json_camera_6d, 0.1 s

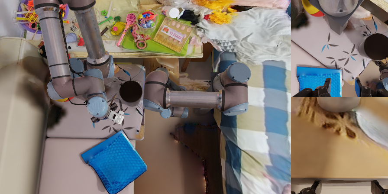R 139 34 1867, 2 -23 97, 100 3 -1, 88. L -200 90 1199, -4 18 98, 82 -56 14, 48. Camera 2004, 0 -26 -97
{"right": {"position": [0.139, 0.034, 1.867], "rotation": [0.027, -0.973, -0.230, 1.000, 0.030, -0.009], "gripper": 0.088}, "left": {"position": [-0.200, 0.090, 1.199], "rotation": [-0.574, -0.809, 0.125, 0.818, -0.559, 0.135], "gripper": 0.048}}

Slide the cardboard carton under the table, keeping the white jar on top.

{"right": {"position": [0.141, 0.008, 1.873], "rotation": [0.027, -0.967, -0.255, 1.000, 0.030, -0.008], "gripper": 0.088}, "left": {"position": [-0.200, 0.090, 1.199], "rotation": [-0.574, -0.809, 0.125, 0.818, -0.559, 0.136], "gripper": 0.049}}
